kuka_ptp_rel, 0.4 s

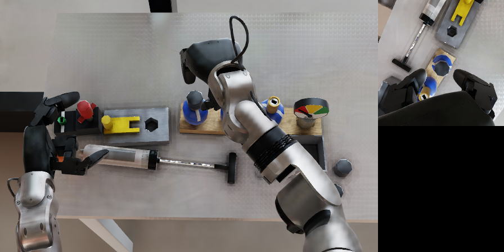R joints -57 -10 38 34 -43 25 26, 384 9 127, -13 23 -96, 88 48 0, 45, tips -13 55 130, -15 109 127, -47 42 59. L joints 1 16 15 -9 -14 21 -5, 313 187 156, 50 -86 -2, 86 50 0, 96, tips 17 29 123, 16 142 132, 45 42 56. Camera 8 -4 865, 39 4 -92, 2 -100 -3

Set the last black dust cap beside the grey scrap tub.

R: PTP_REL {A1 0.24, A2 -0.12, A3 0.15, A4 -0.63, A5 -0.04, A6 0.31, A7 0.17}
R: GRIP(50.1)
